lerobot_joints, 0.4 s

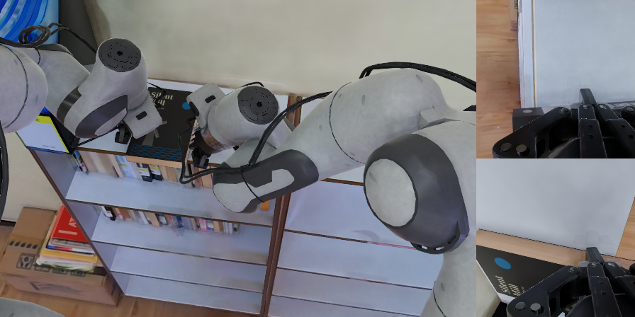R joints -1 26 36 -129 -29 179 -36, 496 120 312, 28 43 -86, -95 2 -30, 0. L joints -2 2 -4 -143 31 153 56, 519 280 319, 23 21 -95, 97 -1 24, 0. Camera -102 -70 1210, 54 8 -84, 15 -99 0
{"right_j1.pos": -1.1, "right_j2.pos": 25.6, "right_j3.pos": 36.1, "right_j4.pos": -128.6, "right_j5.pos": -29.3, "right_j6.pos": 178.5, "right_j7.pos": -36.0, "right_grip.pos": 0, "left_j1.pos": -1.6, "left_j2.pos": 2.4, "left_j3.pos": -4.4, "left_j4.pos": -142.6, "left_j5.pos": 30.8, "left_j6.pos": 153.2, "left_j7.pos": 55.5, "left_grip.pos": 0}

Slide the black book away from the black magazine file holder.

{"right_j1.pos": -0.4, "right_j2.pos": 23.8, "right_j3.pos": 36.2, "right_j4.pos": -131.2, "right_j5.pos": -28.1, "right_j6.pos": 180.9, "right_j7.pos": -36.1, "right_grip.pos": 0, "left_j1.pos": -2.2, "left_j2.pos": -0.2, "left_j3.pos": -5.4, "left_j4.pos": -146.9, "left_j5.pos": 27.6, "left_j6.pos": 156.2, "left_j7.pos": 57.5, "left_grip.pos": 0}
